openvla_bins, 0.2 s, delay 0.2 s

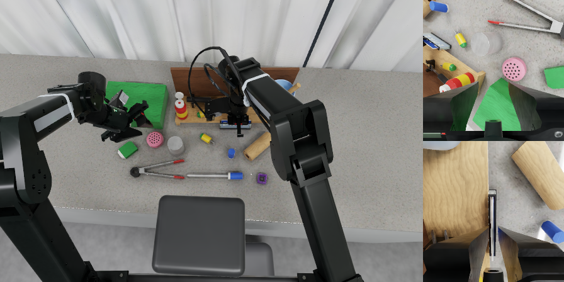R 80 -64 841, 2 37 93, -1 93 -37, 13. L -192 -34 771, 51 20 84, -79 48 37, 43. Camera 814, -2 -37 -93

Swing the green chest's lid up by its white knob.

128 126 121 128 128 128 40 112 129 136 161 99 149 133
